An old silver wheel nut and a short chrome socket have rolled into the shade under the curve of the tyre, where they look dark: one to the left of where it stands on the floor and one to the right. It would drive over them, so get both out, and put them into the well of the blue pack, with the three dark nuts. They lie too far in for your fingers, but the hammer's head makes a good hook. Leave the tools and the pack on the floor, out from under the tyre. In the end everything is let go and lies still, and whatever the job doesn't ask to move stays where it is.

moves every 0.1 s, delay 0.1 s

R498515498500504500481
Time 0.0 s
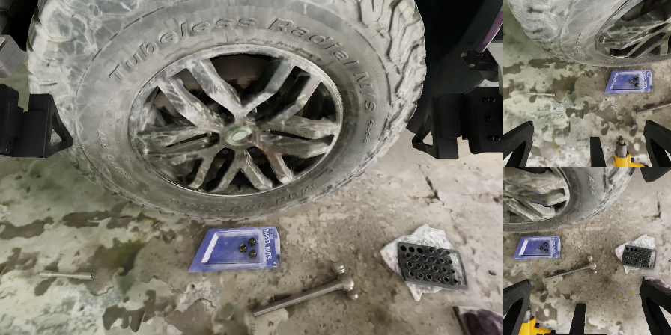C554 R566569307498589546600502501090 L430568306499588547600500502090

R496529496499509501481
R495536495499511501489
R495533497502513500500
R496531501504515499500
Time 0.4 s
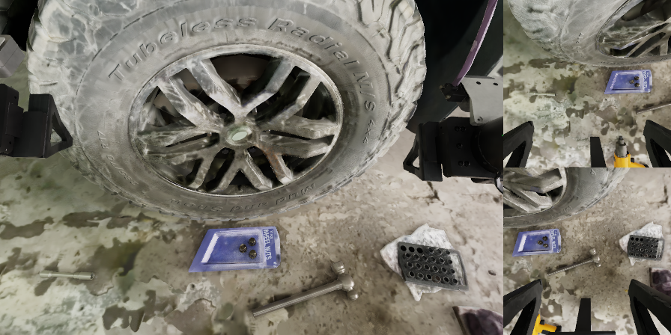C554 R564581304500591541600504493071 L430568306499588547600500502090

R496534501504517499500
R499522504504514499500
R500523504505515499500
R500525504505515499500
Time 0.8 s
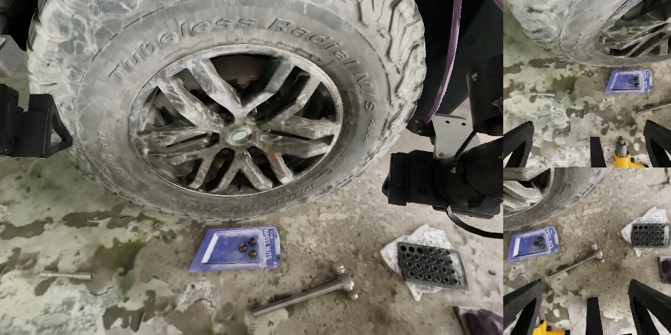C554 R562593302505592540598503481071 L430568306499588547600500502090

R497534500504516499500
R499524501503513499500
R500523503504514499500
R500525504505515499500
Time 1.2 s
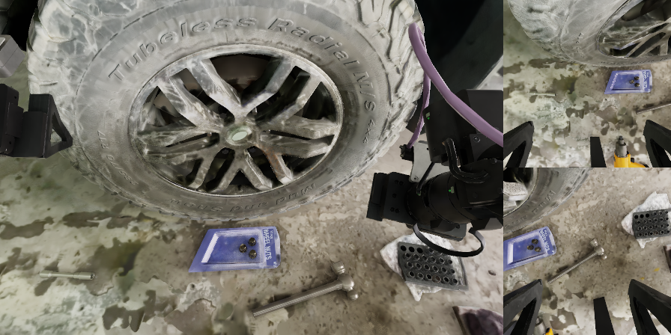C554 R560604300510592538595502469071 L430568306499588547600500502090

R497535500504516499500
R498526501503514499500
R499524503504514499500
R499527505504515499500
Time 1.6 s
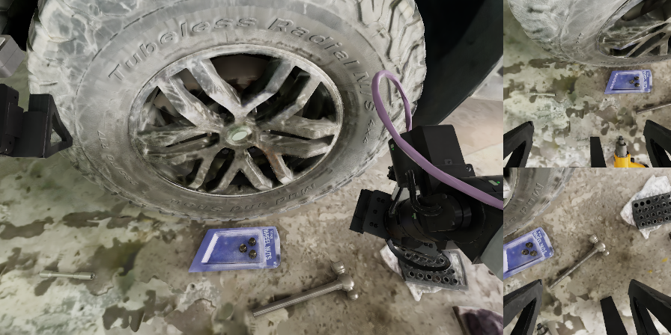C554 R558615299514592536591502458071 L430568306499588547600500502090

R497538500502516499500
R499530500502514499500
R499528502503515499500
R499528504505516499500
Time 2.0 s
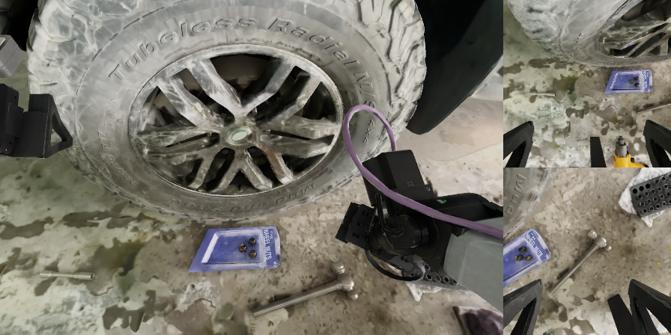C554 R556627297518593532585502447071 L430568306499588547600500502090

R497537501503516499500
R499529501503513499500
R499528503504514499500
R498529504505515499500
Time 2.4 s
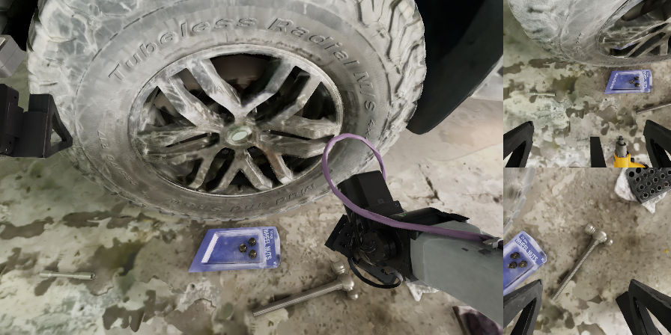C554 R555638295521593528578501437071 L430568306499588547600500502090

R496538501503516499500
R498529500502513499500
R498528503504514499500
R497529505506515499500
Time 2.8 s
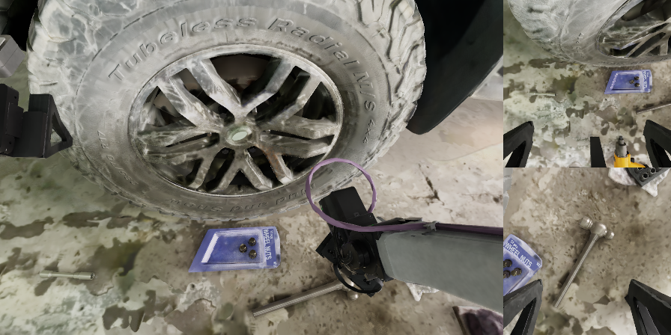C554 R553649294524594524570501428071 L430568306499588547600500502090

R496539502504517499500
R498528500503514499500
R497527504506515500500
R495528507508517501500
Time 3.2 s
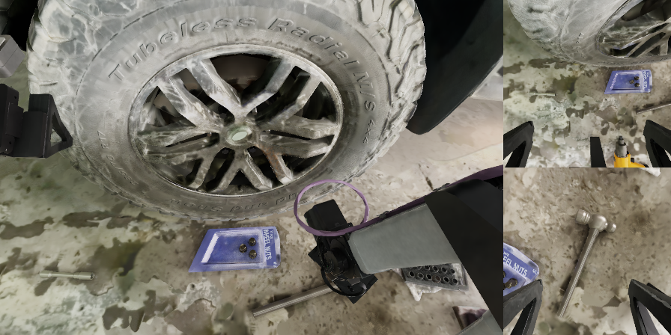C554 R551660293526594521560501420071 L430568306499588547600500502090

R495536504506518500500
R495539501504518500500
R494538504505518500500
R493537505505518500500
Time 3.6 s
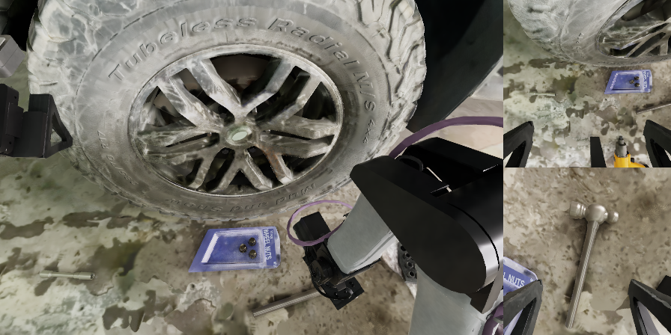C554 R549674291528594517546503411071 L430568306499588547600500502090

R496527503504514500500
R499523499502511498500
R501520497500508497500
R502521494498506497500
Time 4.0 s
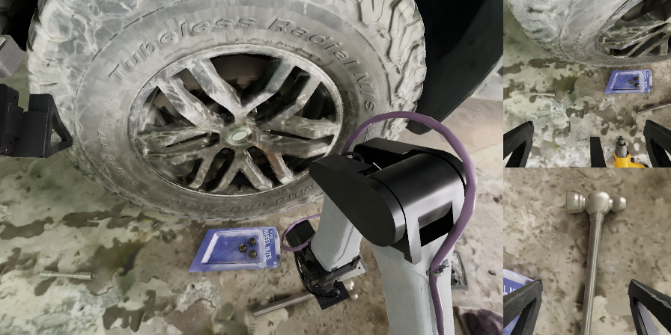C554 R546683292528595516535506406071 L430568306499588547600500502090

R503518492497504496500
R504514491497504496500
R504512491496503496500
R504511491496502496500
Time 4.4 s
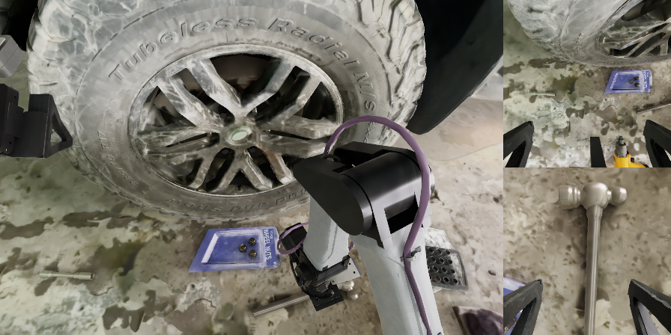C554 R546688292529595514531504405071 L430568306499588547600500502090

R505511490496502496500
R505511488496501496500
R505510488496501496500
R505508489496501496500
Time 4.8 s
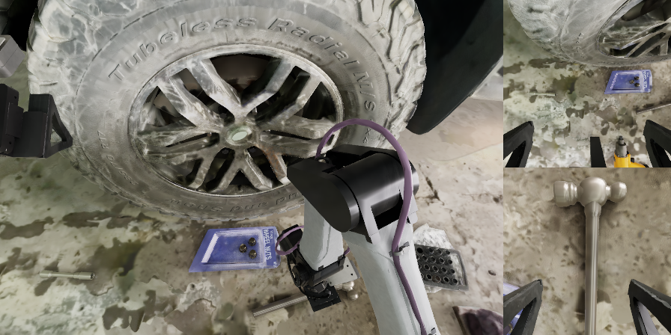C554 R545691291530595512529503404071 L430568306499588547600500502090

R505505491496501497500
R505503492497500497500
R506502490496500497500
R506502490496500496500
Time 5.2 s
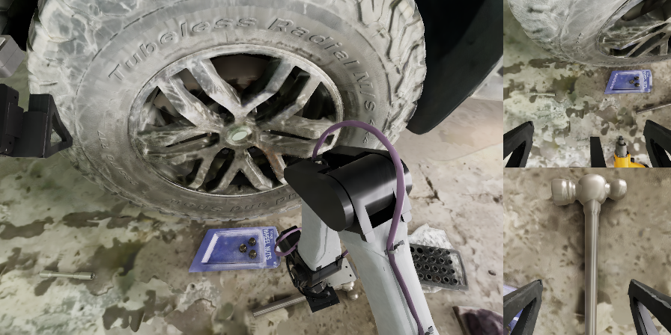C554 R545691291530595512529503404071 L430568306499588547600500502090

R506502489496500496500
R506502490496500496500
R506501492497500497500
R505500495498500498500
R503499499
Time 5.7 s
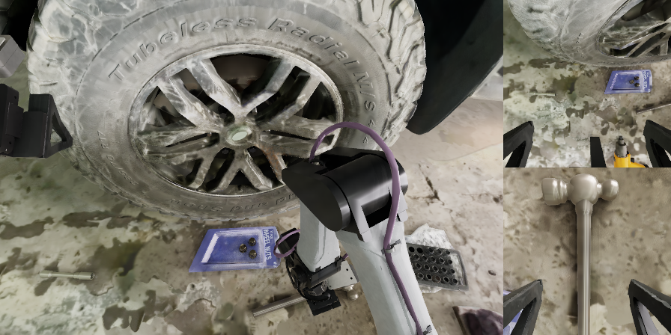C554 R546692289532594509529500404071 L430568306499588547600500502090

R503499500
R502499500
hold
hold
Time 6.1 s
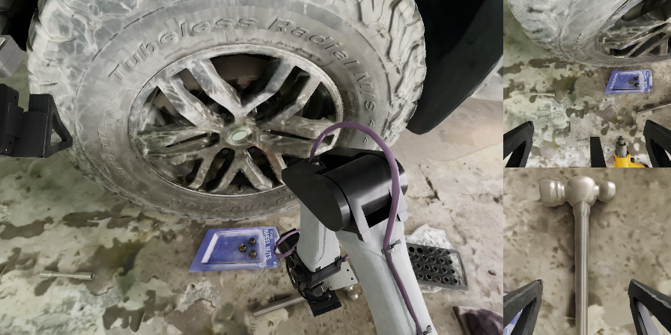C554 R546692289533594509529499404071 L430568306499588547600500502090

hold
R498514505502500501500
R495529509504500501500
R495528509504500502500
R495531509504500502500
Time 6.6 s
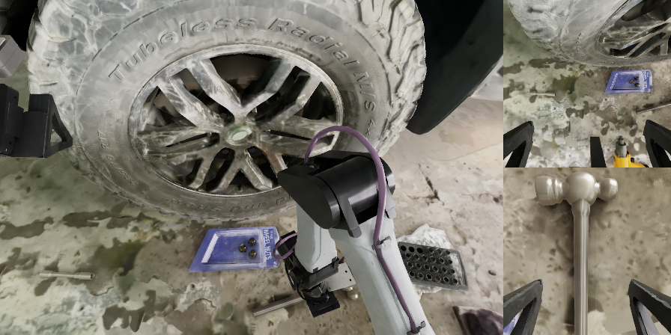C554 R547699289534594508529498404071 L430568306499588547600500502090

R494529511504500502500
R496533508
R496523506
R496517506
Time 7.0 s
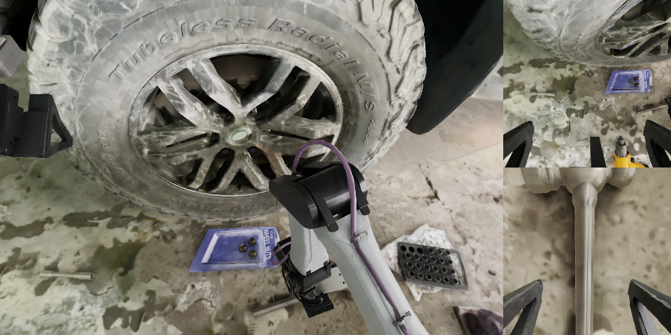C554 R546708290533594509529499404071 L430568306499588547600500502090

R497515505502500501500
R497517505
R498515503
R499512502500500501500
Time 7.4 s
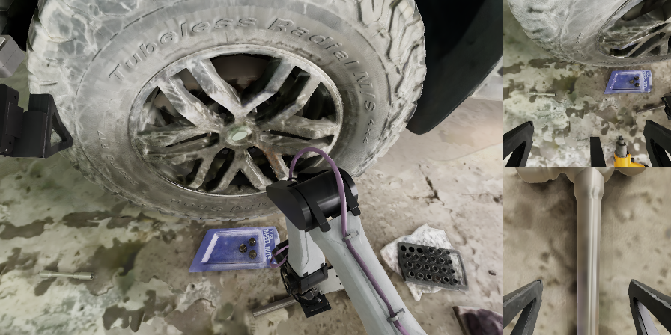C554 R546713290533594510529500404071 L430568306499588547600500502090

R498511502
R498510503
R498510500
R499510500
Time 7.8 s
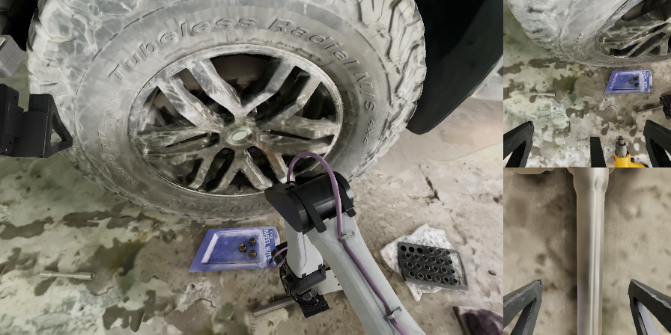C554 R546716291533594509529499404071 L430568306499588547600500502090

R498508501
R498505502
R497503503
R497502503
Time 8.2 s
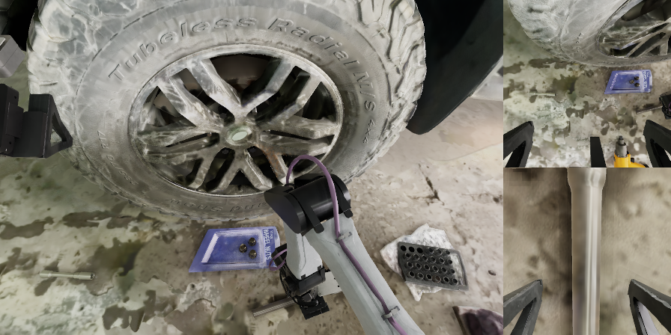C554 R546717290533594509529499404071 L430568306499588547600500502090

R497502502
R498502502
R498502501
R498501501
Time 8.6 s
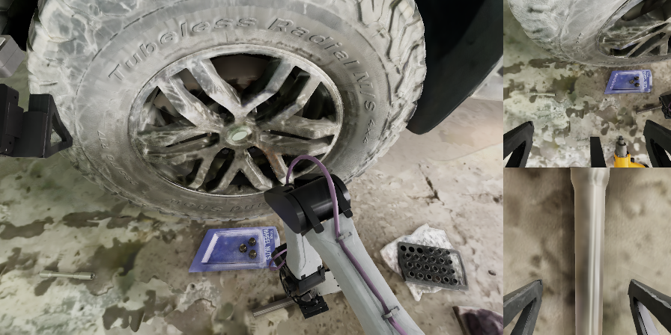C554 R546718291533594510529500404071 L430568306499588547600500502090

hold
hold
hold
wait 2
R499500499499500500460
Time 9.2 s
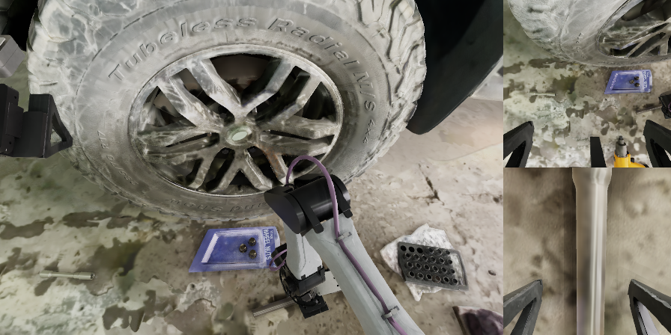C554 R546718291533594510529500404071 L430568306499588547600500502090

R499500499499500500460
R500500499499500500460
R500500499499500500469
R500500501501500500479
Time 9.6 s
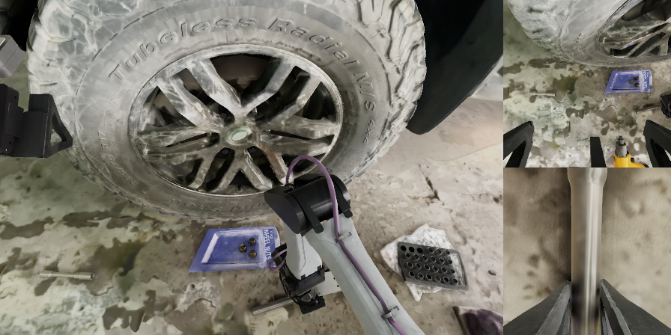C554 R546718290533594509529499404021 L430568306499588547600500502090

R499500502501500500480
R499500502501500500480
R499500502501500500480
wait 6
R500487509500499496490
R501475517499498492490
R497465524502490494490
R492455530506483496490
